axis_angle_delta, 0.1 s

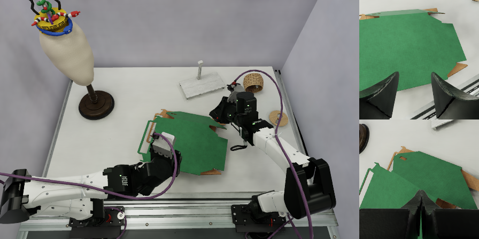R 369 -145 165, 74 47 -48, 23 -85 -48, 0. L 167 14 203, 81 -46 -37, -44 -89 13, 51. Camera -154 3 952, 53 -1 -85, -1 -100 1

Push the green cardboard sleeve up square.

right position: 3.1 0.3 -0.6; rotation: 0.17 0.45 0.88 8.5
left position: -1.6 -1.0 -1.5; rotation: 0.37 0.79 0.49 7.4; gripper: 5.0
